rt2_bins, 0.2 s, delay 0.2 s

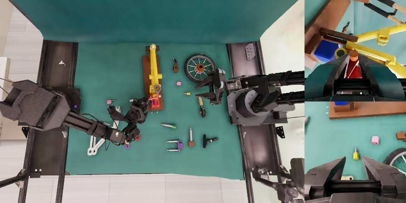R 68 -210 61, -1 78 -62, 100 0 -2, 32. L 19 33 117, 86 -44 -27, 30 2 95, 15. Camera -150 25 793, 22 -2 -97, 0 -100 2

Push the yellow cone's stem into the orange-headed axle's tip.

0 128 128 128 128 128 129 121 128 128 128 128 128 128 255
